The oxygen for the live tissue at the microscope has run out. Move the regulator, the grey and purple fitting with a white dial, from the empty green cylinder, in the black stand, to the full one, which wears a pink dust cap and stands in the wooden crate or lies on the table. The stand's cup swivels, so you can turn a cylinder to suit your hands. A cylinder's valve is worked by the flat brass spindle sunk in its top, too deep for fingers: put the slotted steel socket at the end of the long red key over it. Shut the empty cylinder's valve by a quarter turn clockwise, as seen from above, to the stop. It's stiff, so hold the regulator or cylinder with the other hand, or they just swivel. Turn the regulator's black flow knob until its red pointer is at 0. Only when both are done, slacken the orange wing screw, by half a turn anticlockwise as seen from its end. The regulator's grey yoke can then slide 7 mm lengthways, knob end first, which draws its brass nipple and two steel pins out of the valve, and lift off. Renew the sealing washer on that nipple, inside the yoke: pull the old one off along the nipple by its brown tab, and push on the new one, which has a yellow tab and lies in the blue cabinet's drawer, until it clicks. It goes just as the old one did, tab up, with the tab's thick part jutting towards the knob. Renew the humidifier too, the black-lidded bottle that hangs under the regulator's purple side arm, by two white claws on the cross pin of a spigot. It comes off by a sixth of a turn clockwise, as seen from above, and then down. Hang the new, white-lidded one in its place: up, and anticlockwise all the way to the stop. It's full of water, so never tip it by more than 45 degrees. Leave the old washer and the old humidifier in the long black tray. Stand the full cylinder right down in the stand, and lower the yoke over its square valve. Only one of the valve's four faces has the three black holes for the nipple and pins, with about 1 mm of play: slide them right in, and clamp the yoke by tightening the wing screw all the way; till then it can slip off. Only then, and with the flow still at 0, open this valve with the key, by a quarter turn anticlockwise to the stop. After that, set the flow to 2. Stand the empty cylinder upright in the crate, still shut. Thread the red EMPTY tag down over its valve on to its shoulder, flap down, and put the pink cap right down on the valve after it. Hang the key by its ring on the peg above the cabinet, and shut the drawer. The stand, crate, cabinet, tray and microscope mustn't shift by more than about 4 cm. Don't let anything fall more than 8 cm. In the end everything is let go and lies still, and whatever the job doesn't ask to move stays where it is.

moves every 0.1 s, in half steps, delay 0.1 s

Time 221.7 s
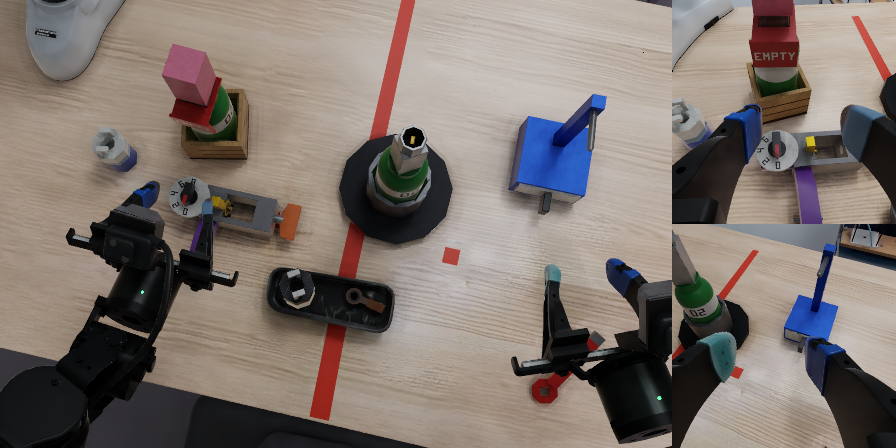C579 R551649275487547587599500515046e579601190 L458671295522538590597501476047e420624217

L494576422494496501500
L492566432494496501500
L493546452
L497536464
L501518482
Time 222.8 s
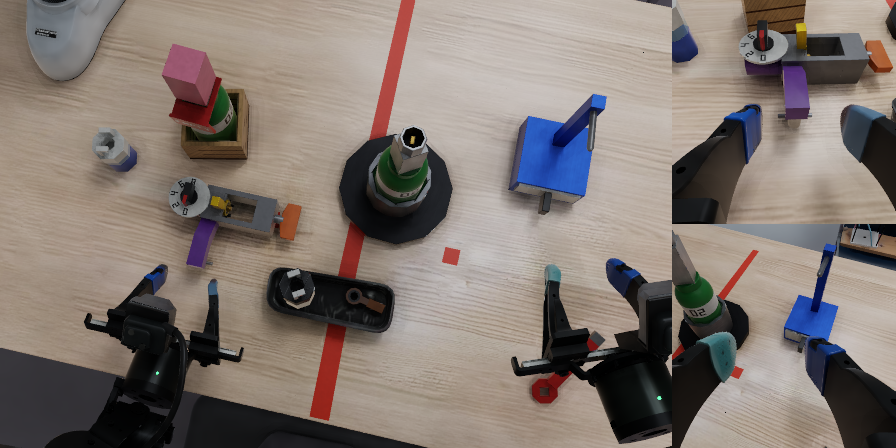C579 R551649275487547587599500515046e579601190 L457689279519541589598501479047e428628212

L513524548
L509522539
L505518530
L503510514498500500460
L503504506498500500460
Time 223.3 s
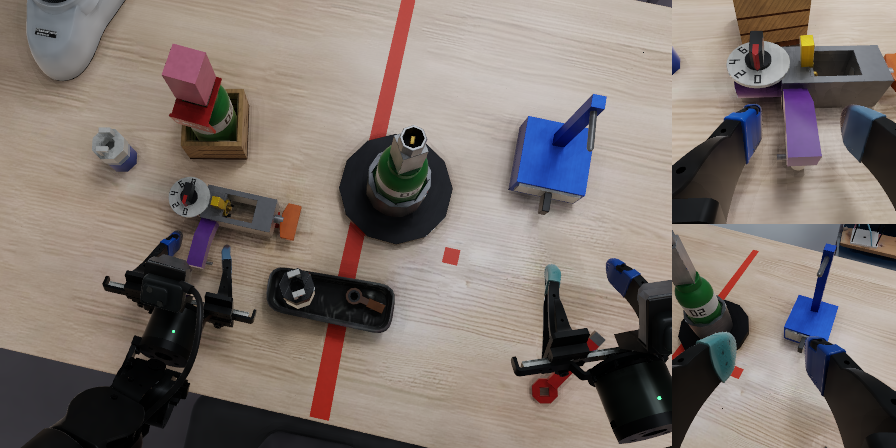C579 R551649275487547587599500515046e579601190 L459693289519541589598501479040e432633219

L502502500498500500468
L500500500500500500483
L500502500500500500483
L500502500500500500483
hold
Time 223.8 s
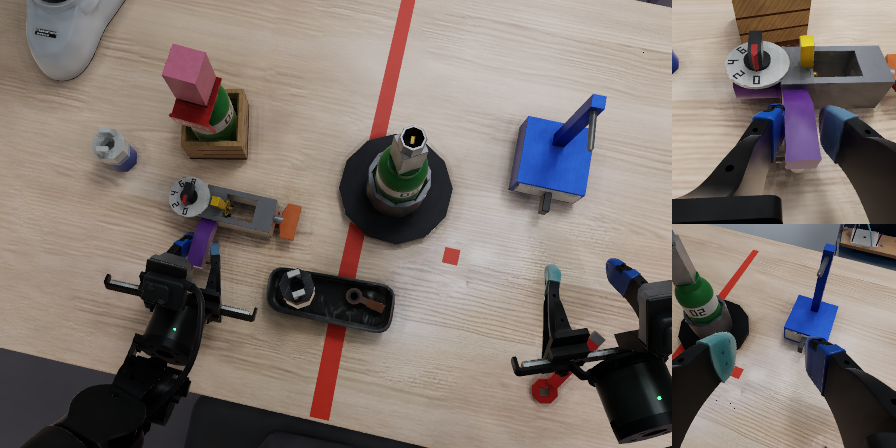C579 R551649275487547587599500515046e579601190 L459694289519541589598501479018e432633219

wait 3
L500484500
L500468500
L500450500
L497440505
L498442509
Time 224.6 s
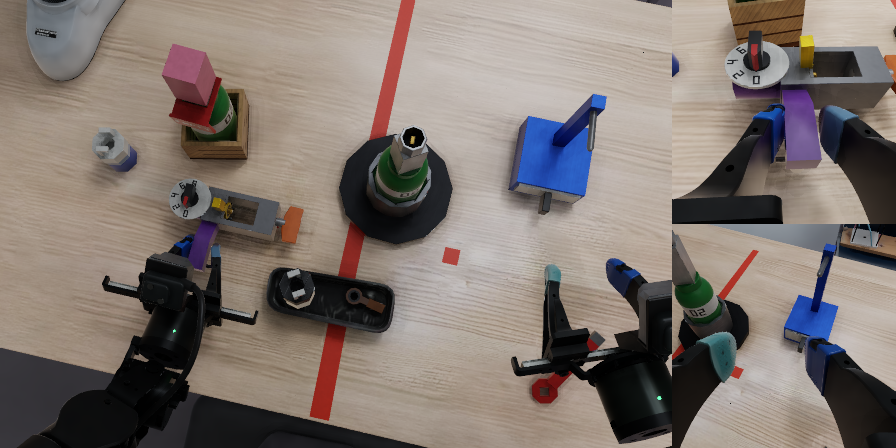C579 R551649275487547587599500515046e579601190 L460689288519545587598500478018e429631217

L498450509
L497468507
L497482505
L497490505
L495492505
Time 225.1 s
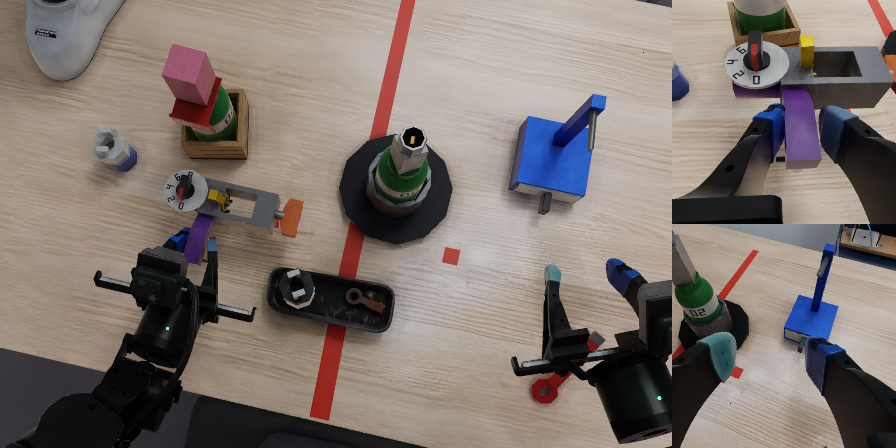C579 R551649275487547587599500515046e579601190 L460683288520544588598500478018e425628215

L495490505
L495490505
L497492505
L499494504
L498498502
hold
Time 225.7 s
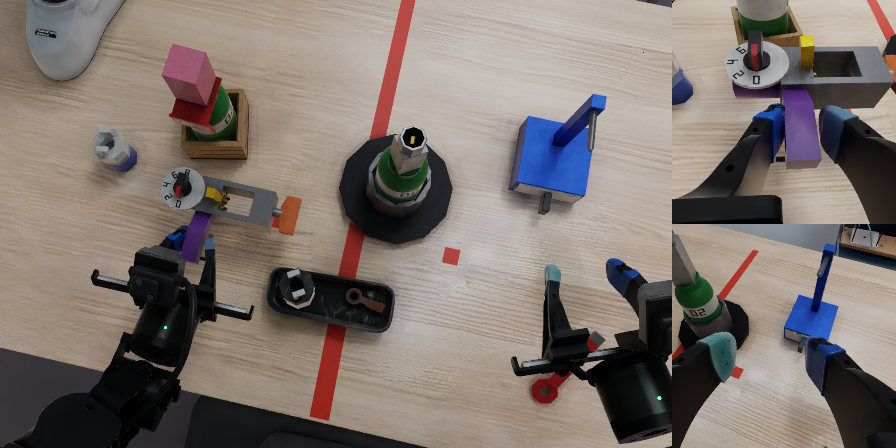C579 R551649275487547587599500515046e579601190 L460682289520542588598500478018e424627215

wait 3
R492502501506496489486 L507472507498512500490
R484504503512490475485 L513444516496524501490
R475508507522486463491 L527404527498538500490
R471510509528484454500 L536384532498548498490
R468512512528484452500 L550376538500554498490
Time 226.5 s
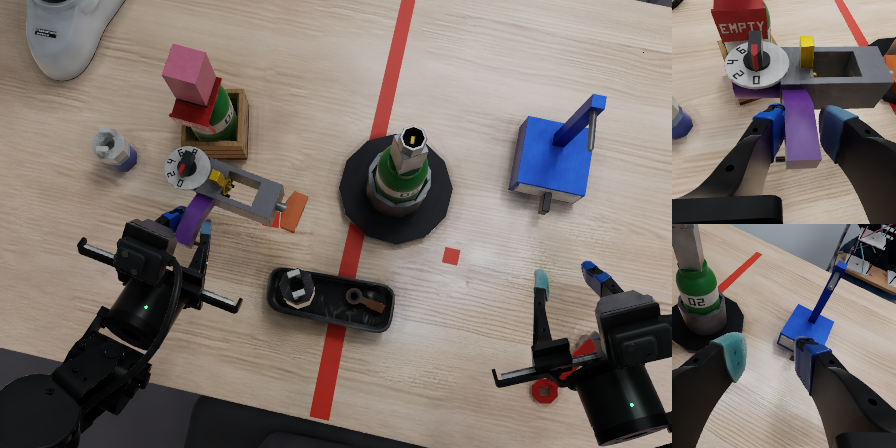C579 R547651274487541591594477524032e577605190 L462670292535546582592501460018e416621220

R468508514530484452500 L560382540502556498490
R468508514530484452500 L583398542504556497490
R468510512530484452500 L595416541504554499490
R468512512530484452500 L609434541503552495490
R468512512528484452500 L615446542503550493490
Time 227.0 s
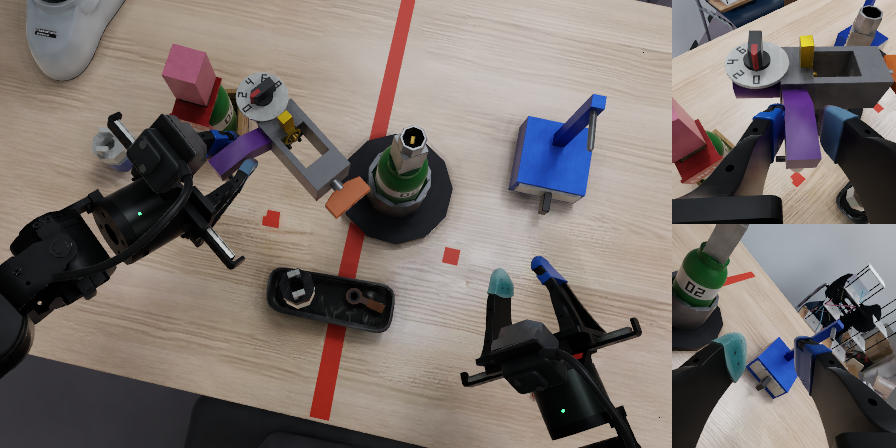C579 R538654275485522596568432527032e573614191 L480646302569546556563500422018e411614236

R468510512528484452500 L605460538501544496490
R468510512530484452500e470536502 L590466534501538496490
R465512510530482452500e467536500 L559490522502524498490
R467512510528486452500 L533510512500512498490
R472508511525488459500 L514514501
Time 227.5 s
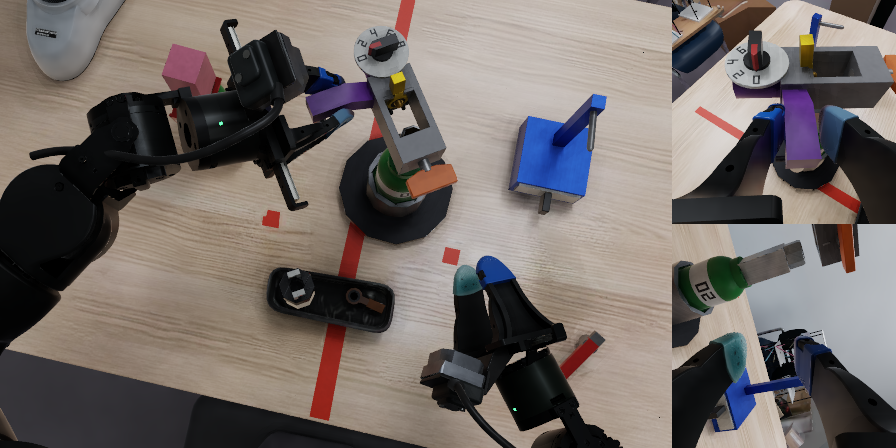C579 R529657276475509596530406516032e568621193 L501638309584543533536500407018e423621252

R476506511522488465500 L508504501
R481506508516490475500 L508496499e492484514
R487502506511494484500 L508496499e490480514
R493500505505498493500
R499500504
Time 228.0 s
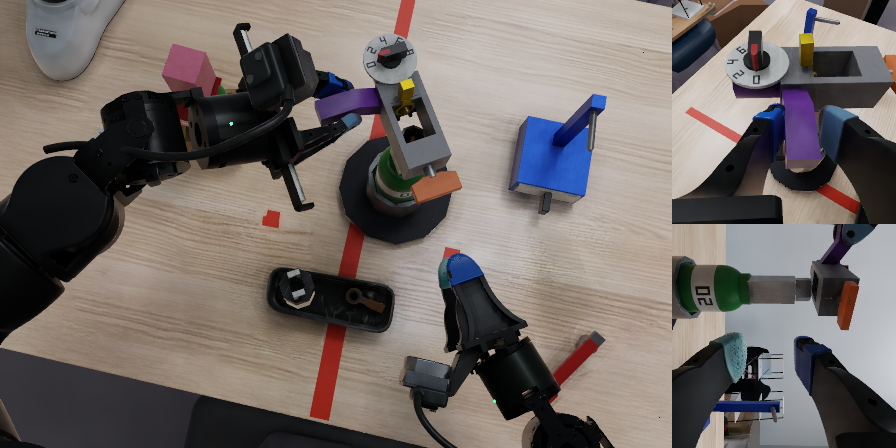C579 R524659278466501594500400501032e565625194 L502641309585543530534499406018e424620255

hold
hold
hold
hold
hold
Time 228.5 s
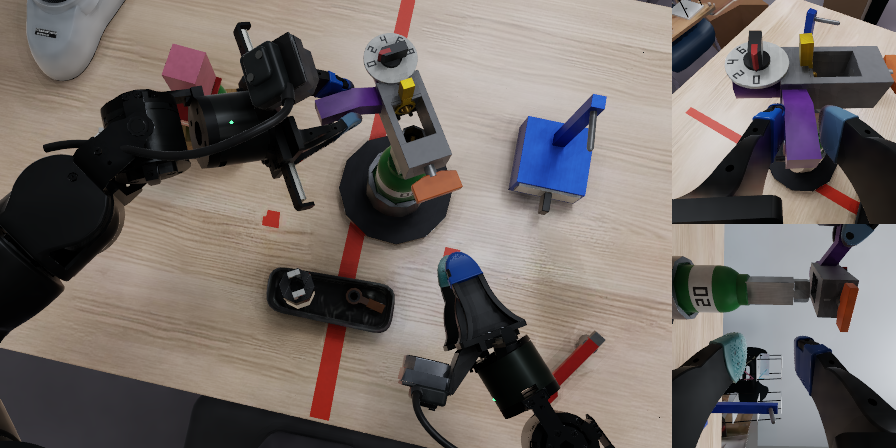C579 R524659278466501594500400501032e565625195 L502641309585543530534498406018e424620255

hold
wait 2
L500506500
L502512500502500498490
L504520497
L505524495
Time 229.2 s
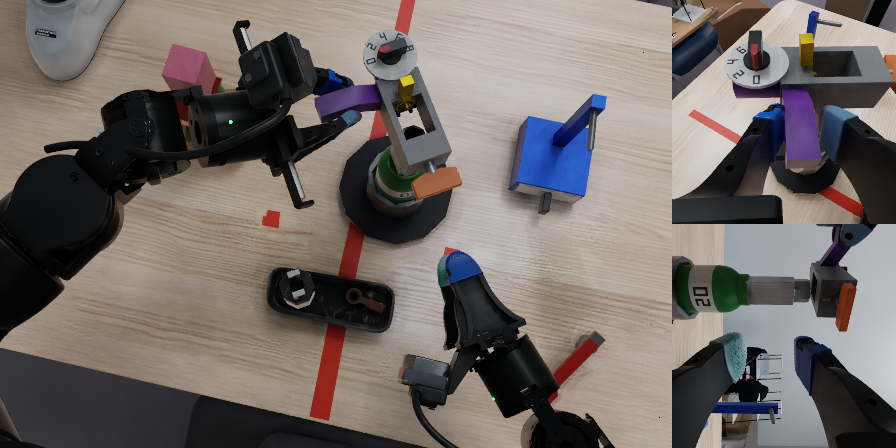C579 R524659278466501594500400501032e565625195 L502641310585542531534500406018e424620255

L507522495e501496506
L505522495e498492509
L502512498
L498504502
L498500500
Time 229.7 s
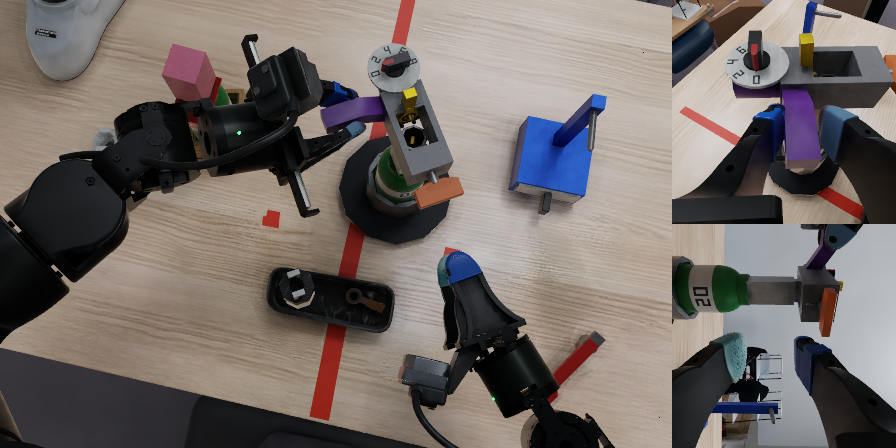C579 R524659278466501594500400501032e565625195 L504645309586542530533498406018e424620256

hold
hold
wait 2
L502504498
L502510498
L502514498
